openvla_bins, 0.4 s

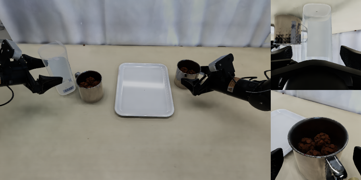R 207 -52 638, -59 -29 76, 78 -44 44, 100. L -268 -59 576, 69 -16 71, -65 -57 50, 100. Camera 492, 3 -67 -74

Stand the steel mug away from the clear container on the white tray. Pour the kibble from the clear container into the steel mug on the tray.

123 127 136 128 128 128 255 133 128 136 127 130 128 255
